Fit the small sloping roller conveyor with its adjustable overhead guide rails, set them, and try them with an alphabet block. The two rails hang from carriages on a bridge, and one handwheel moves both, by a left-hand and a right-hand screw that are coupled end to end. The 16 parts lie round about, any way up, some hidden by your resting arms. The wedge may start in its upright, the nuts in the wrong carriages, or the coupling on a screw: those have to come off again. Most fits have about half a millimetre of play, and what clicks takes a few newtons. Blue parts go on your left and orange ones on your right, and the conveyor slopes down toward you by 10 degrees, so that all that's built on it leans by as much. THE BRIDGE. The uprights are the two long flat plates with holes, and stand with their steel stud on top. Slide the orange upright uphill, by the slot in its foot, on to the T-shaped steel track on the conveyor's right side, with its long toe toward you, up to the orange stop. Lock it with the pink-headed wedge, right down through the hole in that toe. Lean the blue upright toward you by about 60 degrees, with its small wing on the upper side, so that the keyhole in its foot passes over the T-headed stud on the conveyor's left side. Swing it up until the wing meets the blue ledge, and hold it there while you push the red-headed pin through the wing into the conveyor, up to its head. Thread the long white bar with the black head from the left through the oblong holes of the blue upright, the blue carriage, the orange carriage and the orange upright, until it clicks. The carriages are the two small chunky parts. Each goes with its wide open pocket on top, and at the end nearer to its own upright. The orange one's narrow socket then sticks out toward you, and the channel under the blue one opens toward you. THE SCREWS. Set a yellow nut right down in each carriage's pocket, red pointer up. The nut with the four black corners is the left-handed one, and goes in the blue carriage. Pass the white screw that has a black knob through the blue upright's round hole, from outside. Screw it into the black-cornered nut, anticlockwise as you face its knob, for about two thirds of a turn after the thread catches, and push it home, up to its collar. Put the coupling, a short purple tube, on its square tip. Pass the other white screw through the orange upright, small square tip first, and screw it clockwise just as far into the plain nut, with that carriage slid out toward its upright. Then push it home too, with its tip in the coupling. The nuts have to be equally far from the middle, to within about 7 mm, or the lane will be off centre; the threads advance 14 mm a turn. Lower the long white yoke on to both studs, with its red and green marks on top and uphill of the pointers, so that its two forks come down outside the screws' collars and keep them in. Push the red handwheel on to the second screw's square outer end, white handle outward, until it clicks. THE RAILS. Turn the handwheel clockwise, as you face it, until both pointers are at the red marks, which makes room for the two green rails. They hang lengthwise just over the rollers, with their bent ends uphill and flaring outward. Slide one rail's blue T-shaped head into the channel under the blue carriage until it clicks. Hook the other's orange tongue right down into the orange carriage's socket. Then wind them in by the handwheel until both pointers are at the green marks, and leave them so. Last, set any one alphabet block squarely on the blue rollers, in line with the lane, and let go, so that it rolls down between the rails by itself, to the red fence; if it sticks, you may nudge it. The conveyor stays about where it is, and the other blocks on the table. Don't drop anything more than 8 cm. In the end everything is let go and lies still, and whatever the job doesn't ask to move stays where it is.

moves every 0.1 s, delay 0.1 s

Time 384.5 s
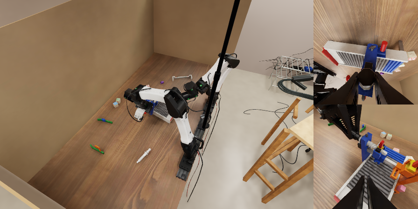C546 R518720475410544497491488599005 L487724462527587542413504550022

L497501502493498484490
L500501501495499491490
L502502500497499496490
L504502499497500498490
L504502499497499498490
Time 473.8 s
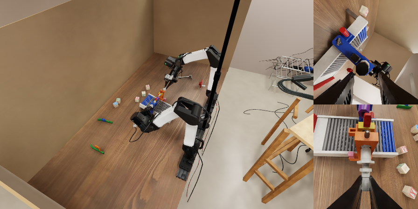C546 R515725517453575455416477549012 L485721457501525597459412523036

L505505502
L505505502
L504504502
L503504501
L502503500
L501502500
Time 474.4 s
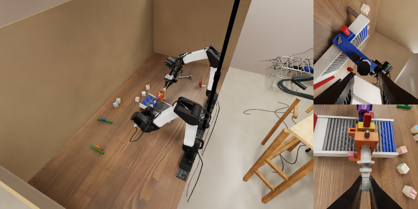C546 R515725517453575455416477549012 L486722458502525597458412524036

hold
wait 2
L500503503500499499500
L500505506500499497500
L501507509500499496500
L501507509500498496500
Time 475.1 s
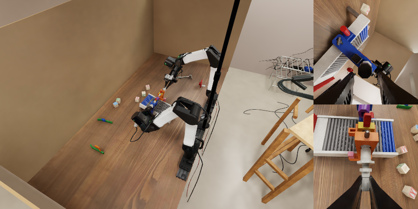C546 R515725517453575455416477549012 L486723460502524597458412523036

L500505507499498497500
L500504506499498497500
L500504506
L500504507500500499500
L500504506
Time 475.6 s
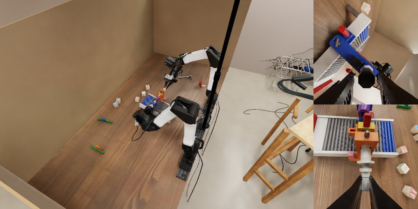C546 R515725517453575455416477549012 L487724463502524597457412522036

L499501503500500500500
L499496501
L498496500
L498496500
L498496500
L498496501
L498496500
L498496500500499502491
L499496500500499502491
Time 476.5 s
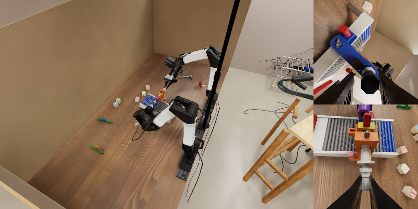C546 R515725517453575455416477549012 L487725464502524597456413523032

L499496501500500502495
L499496501
L499495501
L499495501
L499495501501500502472
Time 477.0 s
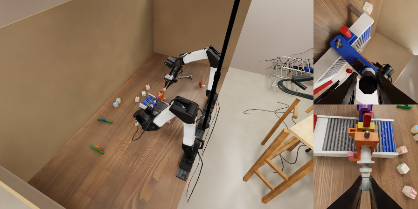C546 R515725517453575454416477549012 L487725464502525597456413523028

L499496500501500501472
L499498500501500501478
L499498500501500501478
R501499502 L500498500501500500478
R501499502
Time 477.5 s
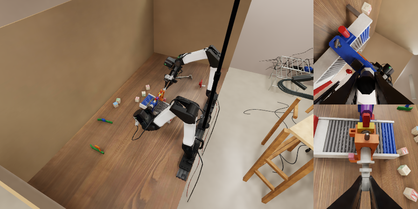C546 R515725516453575453416478549012 L487724464501525597457413523023

R501499502
hold
hold
hold
hold
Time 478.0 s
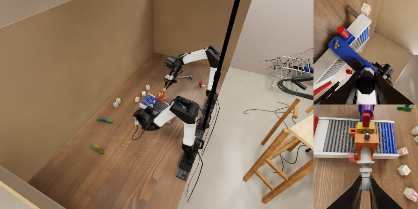C546 R515725516453575453416478549012 L486724464501524597457412522023

hold
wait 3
L500500502500502501490
L499500504499504501490
L499499505499505501490
L497497506500505502490
